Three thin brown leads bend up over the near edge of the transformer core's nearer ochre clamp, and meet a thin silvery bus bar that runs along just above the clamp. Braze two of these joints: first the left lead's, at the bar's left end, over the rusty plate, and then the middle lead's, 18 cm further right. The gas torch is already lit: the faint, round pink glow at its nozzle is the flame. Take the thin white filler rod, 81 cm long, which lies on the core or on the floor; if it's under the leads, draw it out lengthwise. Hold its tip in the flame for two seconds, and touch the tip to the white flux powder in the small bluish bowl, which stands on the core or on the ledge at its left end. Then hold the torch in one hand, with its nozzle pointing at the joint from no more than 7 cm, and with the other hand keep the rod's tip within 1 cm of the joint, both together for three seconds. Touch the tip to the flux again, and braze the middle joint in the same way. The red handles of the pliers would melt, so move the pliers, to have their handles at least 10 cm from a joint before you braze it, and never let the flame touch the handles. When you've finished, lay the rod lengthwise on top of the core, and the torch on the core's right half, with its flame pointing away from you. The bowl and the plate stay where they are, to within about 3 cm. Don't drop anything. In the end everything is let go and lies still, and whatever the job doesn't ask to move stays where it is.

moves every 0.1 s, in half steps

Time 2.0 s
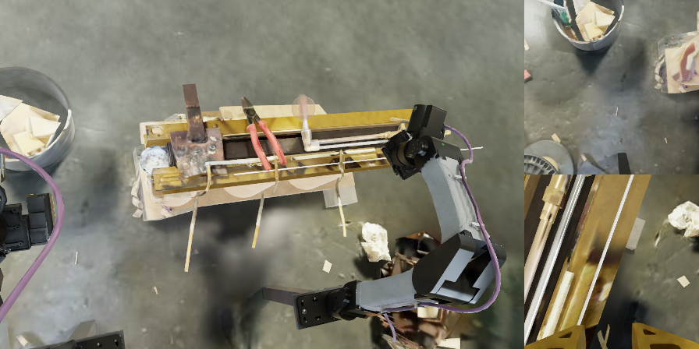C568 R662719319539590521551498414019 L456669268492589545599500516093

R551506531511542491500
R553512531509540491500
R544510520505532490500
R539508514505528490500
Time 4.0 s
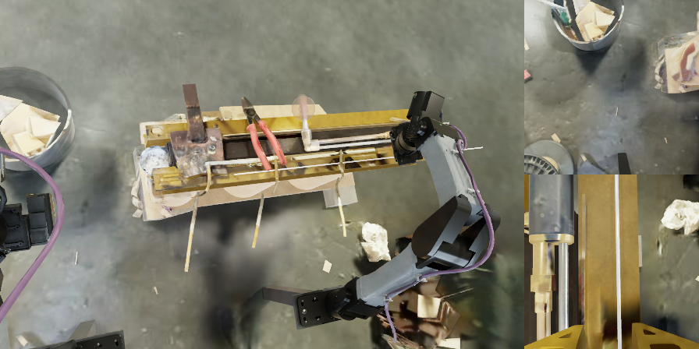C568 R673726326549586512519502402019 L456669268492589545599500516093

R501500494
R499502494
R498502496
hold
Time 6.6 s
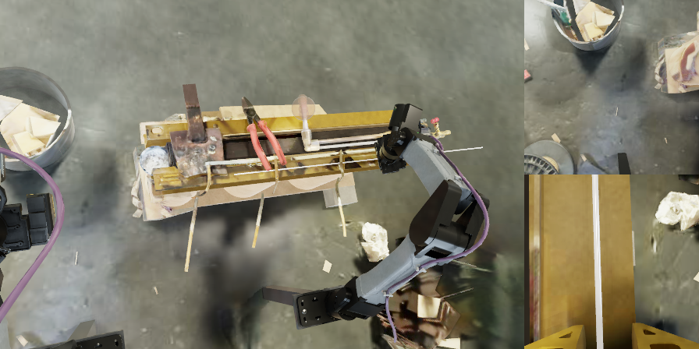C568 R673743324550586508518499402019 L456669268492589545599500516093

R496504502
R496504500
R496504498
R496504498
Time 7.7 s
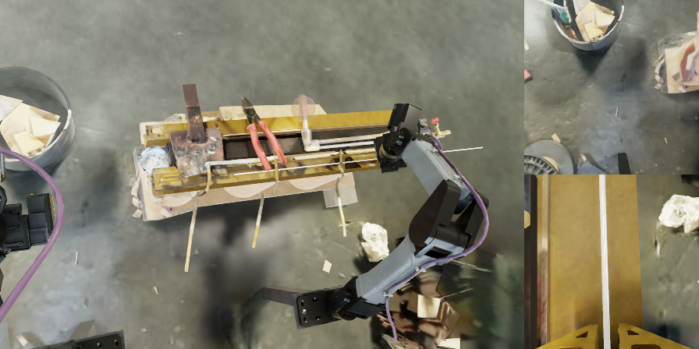C568 R673743325551585509518500402004 L456669268492589545599500516093

R496502498498500502494
R498502498
R498502498
R498502498
R498496498
R498490498
R498490498
R498490498
R498490498
R498490498
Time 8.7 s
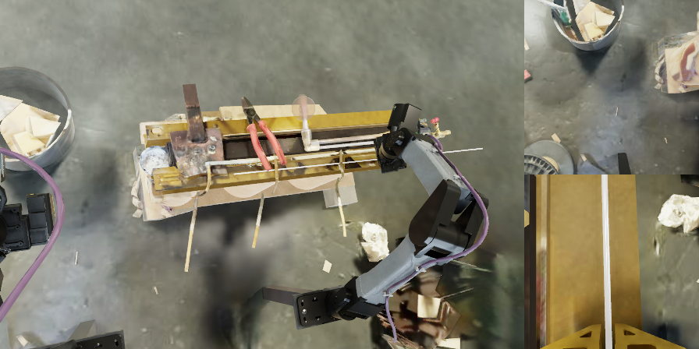C568 R673743324551585509518500402002 L456669268492589545599500516093

R498490498
R498490500
R500492502
R500492504
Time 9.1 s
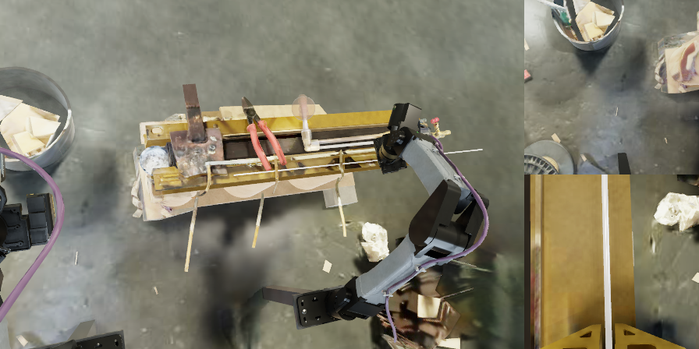C568 R673743324551586507518498402002 L456669268492589545599500516093

R502492504
R501492506
R501494506
R501494506
R501494506
R501494506
R529494511
R555494517
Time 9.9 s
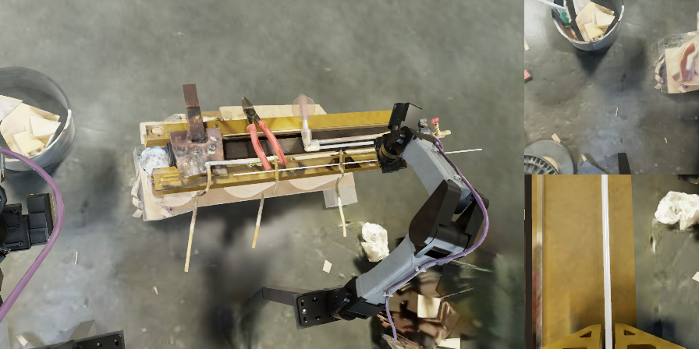C568 R673742324550586508518499402002 L456669268492589545599500516093

R576494523
R595502519
R597510517496496496498
R595508519496496496498
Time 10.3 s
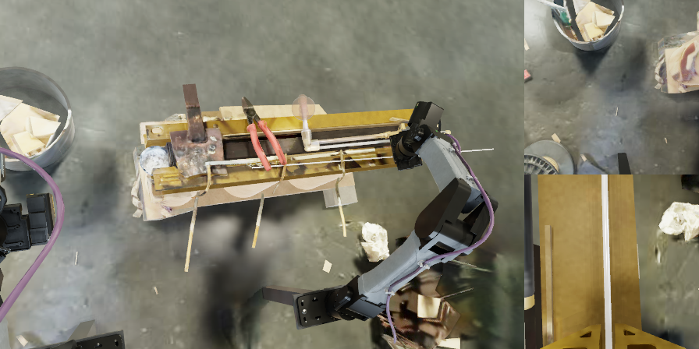C568 R686742327549587508516500401002 L456669268492589545599500516093

R594504521499494494498
R594504521497494494498
R595506519496494496498
R595508519496494496498
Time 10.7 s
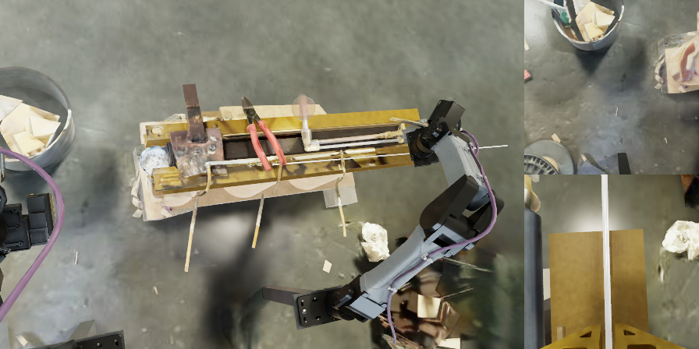C568 R699741331549586509516501401002 L456669268492589545599500516093

R595508515496494496498
R593510513496494496498
R593510513502494498498
R593514511508496501498
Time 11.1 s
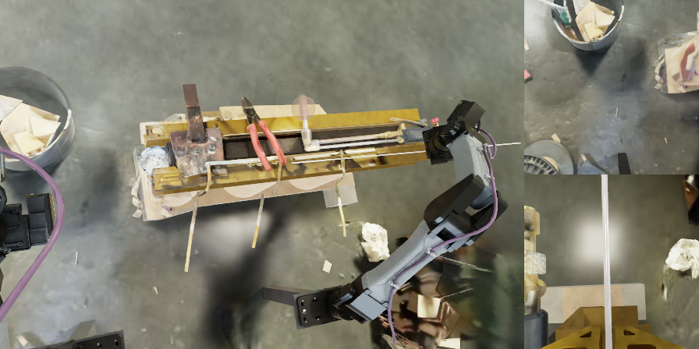C568 R713741333549586511517503401002 L456669268492589545599500516093

R593514511520496502498
R593514513532496505498
R594510521544494504498
R599504533552494503498
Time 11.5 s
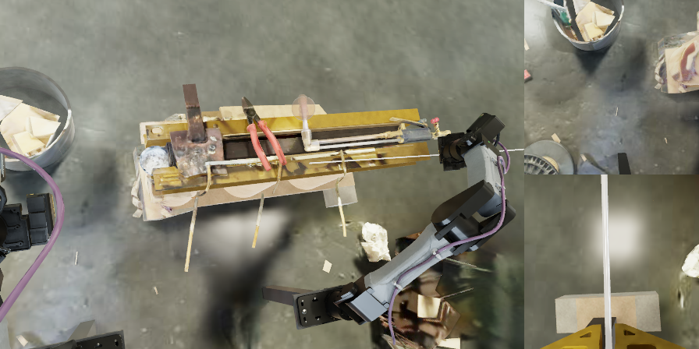C568 R725743332544587521514516402002 L456669268492589545599500516093

R603500542556494501498
R598498545556494499498
R576494543547492496498
R567492540541494494498
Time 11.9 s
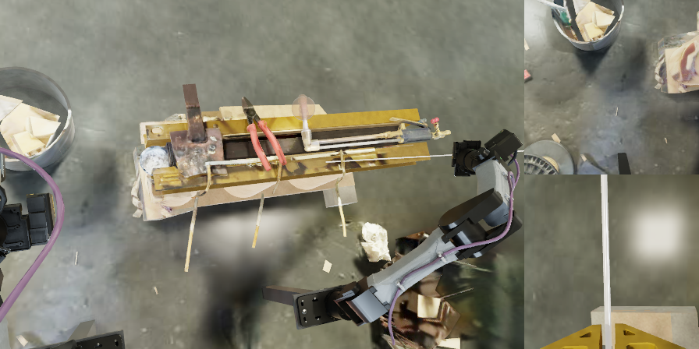C568 R736744334541583538513536408002 L456669268492589545599500516093

R563490540539494494498
R563492538537496493498
R560494528533498495498
R556494519527500494498
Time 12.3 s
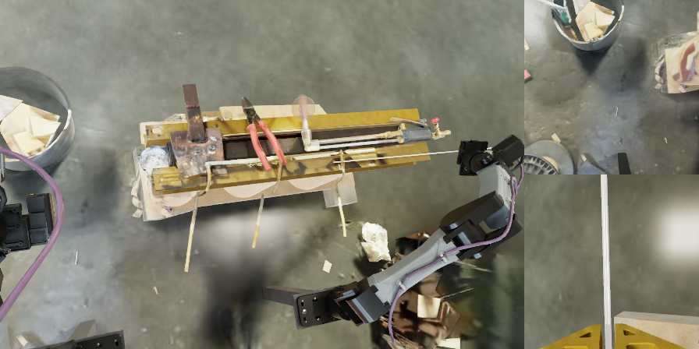C568 R741744337539579548514547413002 L456669268492589545599500516093

R550494519525502494498
R546494520523502492498
R543496518521502494498
R545496516521502494498
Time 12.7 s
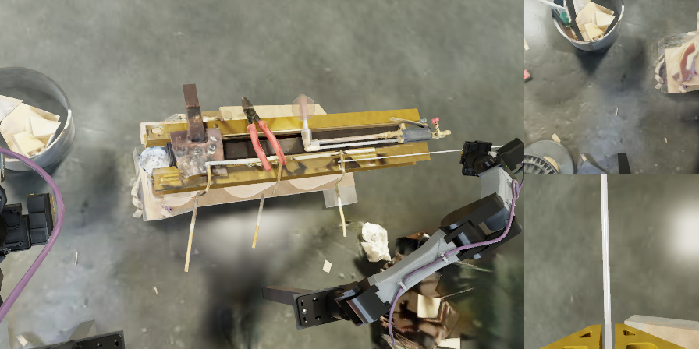C568 R744744338538576553514552416002 L456669268492589545599500516093

R547496514521502494498
R543496512517504494498
R537498510515504491498
R531498509513504491498
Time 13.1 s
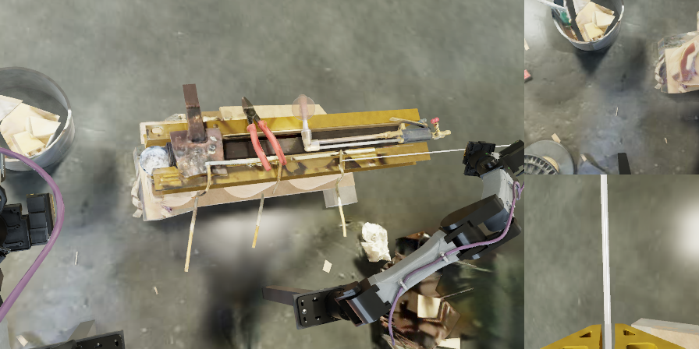C568 R747744339537574556513555418002 L456669268492589545599500516093

R527498509511502491498
R527500509511502491498
R528500507509502491498
R526500506509502491498
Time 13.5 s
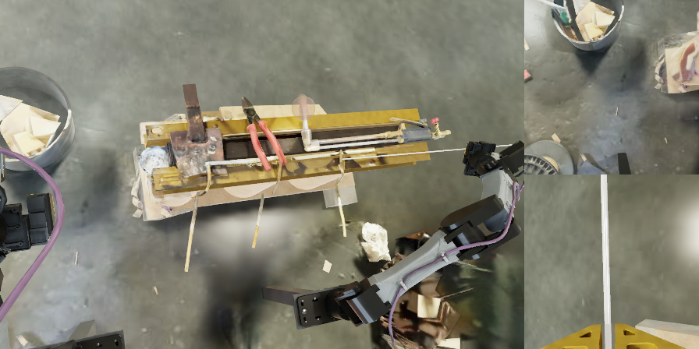C568 R748744339537573557512557419002 L456669268492589545599500516093

R522498506507502491498
R517490508505500490498
R512492505503500492498
R506496503
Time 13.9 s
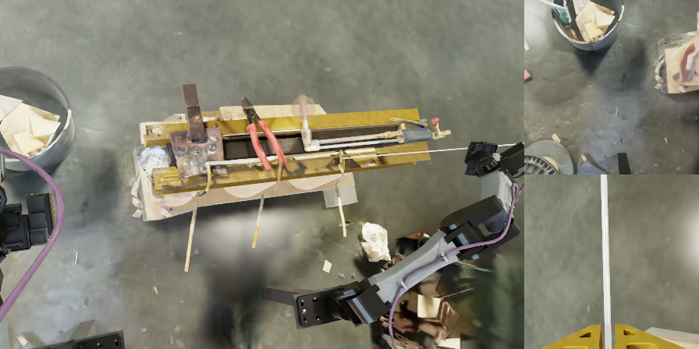C568 R750744340539570560513560421002 L456669268492589545599500516093

hold
hold
R514496497
R524492496
R525476492
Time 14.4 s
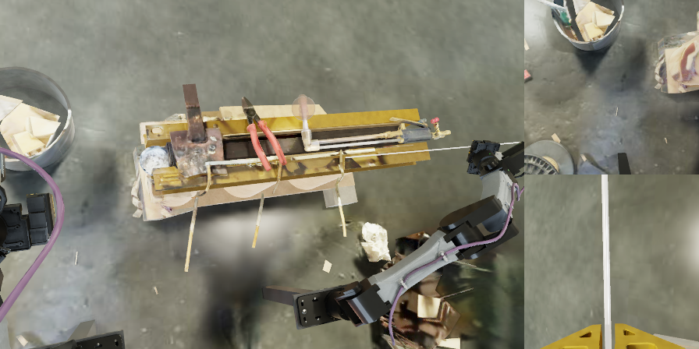C568 R753742341541568561514561422002 L456669268492589545599500516093

R514464483492500501498
R496450482487498505498
R479438484485498507498
R465428487483498508498
